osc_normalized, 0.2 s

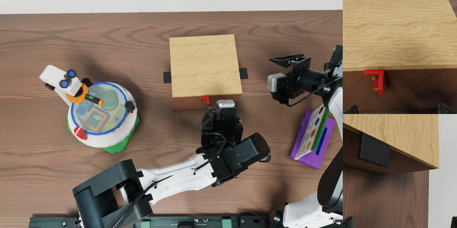R 423 -248 174, 58 64 -51, 61 6 79, 60. L 302 -86 159, 91 3 -41, 3 -100 -1, 50. Camera 19 23 914, 35 2 -94, 0 -100 -2

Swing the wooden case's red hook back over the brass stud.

[-0.007, -0.005, 0.013, 0.002, -0.011, 0.003, -0.32, -0.031, 0.010, 0.025, 0.009, -0.001, -0.001, -0.31]
